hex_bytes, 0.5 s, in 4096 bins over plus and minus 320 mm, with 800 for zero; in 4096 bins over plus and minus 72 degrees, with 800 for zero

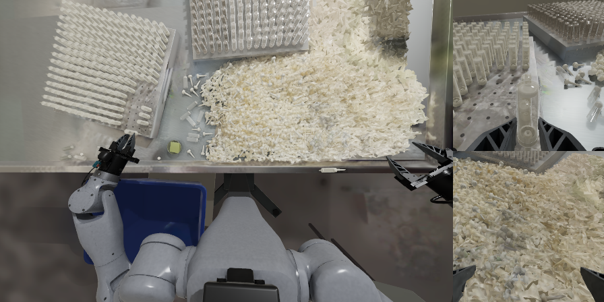R 498 513 -28, -41 59 69, 85 -2 52, 82. L -406 575 29, 25 41 88, 96 -1 -27, 17. Camera 713, -7 100 -5, 100 7 0

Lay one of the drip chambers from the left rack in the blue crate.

8008008008008008000237FF7E776D81F7F8811FFF
